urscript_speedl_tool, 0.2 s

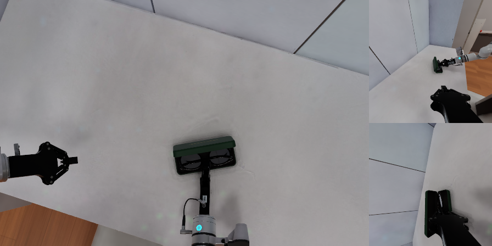R 41 967 -7, 6 45 89, 8 89 -45, 11. L -261 815 7, 75 65 11, 14 0 -99, 0. Camera 1004, -2 99 11, 100 2 0

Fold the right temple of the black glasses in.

speedl(in_tool([0.008, -0.015, -0.061, -0.20, 0.00, -0.04]), a=5) # right
rq_move(216) # right
speedl(in_tool([0.000, 0.000, 0.000, 0.00, 0.00, 0.00]), a=5) # left
rq_move(255) # left
